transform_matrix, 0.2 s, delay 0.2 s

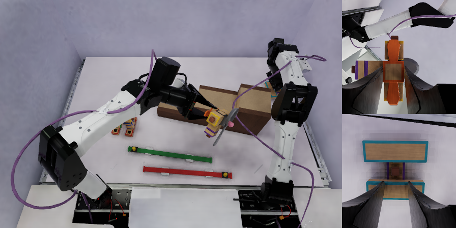R 504 -454 50, 4 -59 -81, -100 -9 2, 35. L 222 -77 289, 0 -89 -46, 53 -39 75, 31. Camera -110 32 836, 51 2 -86, 1 -100 -2
right matrix: 0.084 -0.996 0.042 0.504 -0.805 -0.092 -0.586 -0.454 0.587 0.016 -0.809 0.050; gripper: 0.035
left matrix: 0.847 0.531 0.005 0.222 0.250 -0.390 -0.886 -0.077 -0.469 0.752 -0.463 0.289; gripper: 0.031

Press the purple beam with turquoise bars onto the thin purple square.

right matrix: 0.085 -0.996 0.026 0.502 -0.807 -0.084 -0.585 -0.468 0.585 0.029 -0.811 0.034; gripper: 0.037
left matrix: 0.846 0.533 0.010 0.224 0.255 -0.388 -0.886 -0.076 -0.469 0.752 -0.464 0.289; gripper: 0.000
